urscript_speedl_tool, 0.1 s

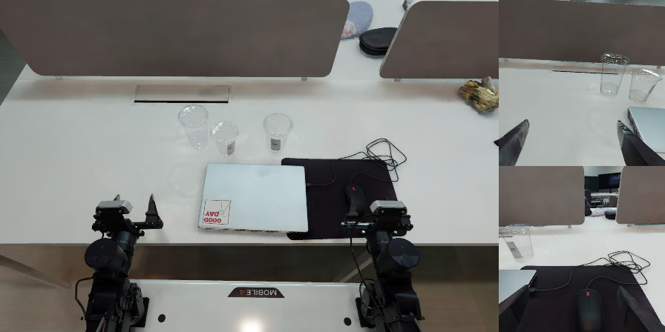R 312 695 344, 0 7 100, 100 3 0, 88. L -292 689 343, -1 7 100, 100 -6 1, 88. Camera 843, 0 84 54, 100 0 0

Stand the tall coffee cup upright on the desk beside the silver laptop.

speedl(in_tool([0.000, 0.000, 0.000, 0.00, 0.00, 0.00]), a=5) # right
rq_move(0) # right
speedl(in_tool([-0.007, -0.006, 0.075, -0.37, -0.08, 0.04]), a=5) # left
rq_move(0) # left
